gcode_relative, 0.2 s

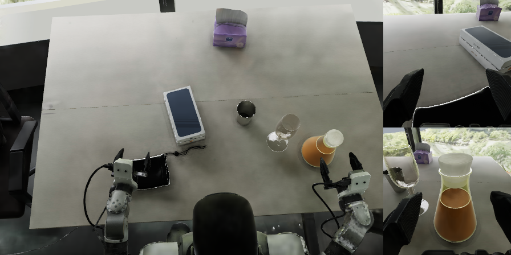R 236 -354 138, 99 10 -8, 10 -99 -2, 81. L 301 218 102, 94 -23 -25, -23 -97 2, 74. Camera -3 59 1077, 36 -1 -93, -6 -100 -1

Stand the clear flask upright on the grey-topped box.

T1 G91 G1 X-0.2 Y-1.9 Z0.5
T2 G91 G1 X0.0 Y0.0 Z0.0 A0.0 B0.0 C0.0 S74.8
